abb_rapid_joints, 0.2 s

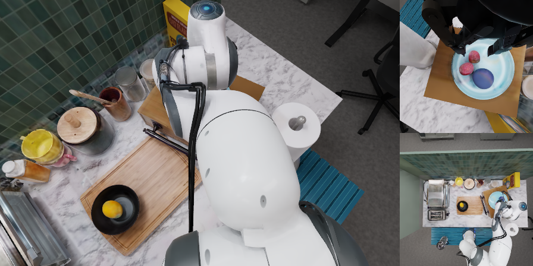R joints -37 14 -2 -107 -1 121 23, 478 -380 206, -1 0 -100, 87 50 -1, 70. Camera 207 -92 938, 26 -24 -94, -71 -70 -1
MoveAbsJ [-36.7,13.8,-2.1,-107.2,-0.6,120.8,23.1], vmax, fine, tool0;
g_MoveTo 69.8;

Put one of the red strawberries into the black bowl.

MoveAbsJ [-36.7,15.6,-2.0,-109.9,-0.6,126.2,23.1], vmax, fine, tool0;
g_MoveTo 69.4;
